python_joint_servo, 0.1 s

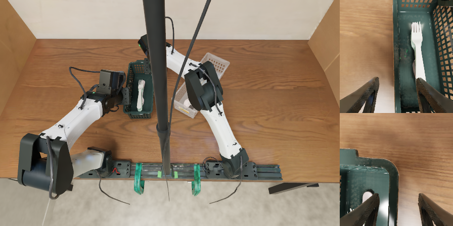R joints 39 138 121 -47 8 33, 468 71 74, 42 13 -90, 6 -99 -12, 47. L joints -13 64 36 -22 -4 -10, 298 196 119, 63 -7 -77, -3 -100 6, 47. Camera -182 -16 838, 48 1 -88, 1 -100 -1
right.servo_j([0.680, 2.414, 2.104, -0.828, 0.132, 0.582])
right.gripper.move(0.047)
left.servo_j([-0.232, 1.115, 0.629, -0.389, -0.061, -0.181])
left.gripper.move(0.047)

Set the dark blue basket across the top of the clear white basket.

right.servo_j([0.685, 2.372, 2.053, -0.747, 0.144, 0.543])
left.servo_j([-0.259, 1.155, 0.581, -0.311, -0.099, -0.221])
left.gripper.move(0.048)
